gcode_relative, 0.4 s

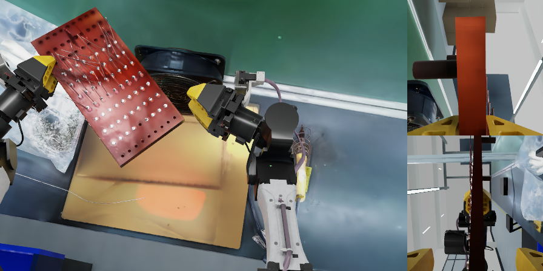R 432 -21 306, 32 95 -1, -1 0 -100, 51. L 459 274 301, 90 -44 -2, 2 1 100, 13. Camera 95 -97 1102, 32 6 -95, 17 -99 0

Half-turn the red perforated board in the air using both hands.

T1 G91 G1 X20.8 Y31.4 Z-1.3 A0.4 B0.3 C6.2 S51.5
T2 G91 G1 X0.0 Y0.0 Z0.0 A0.0 B0.0 C0.0 S0.0
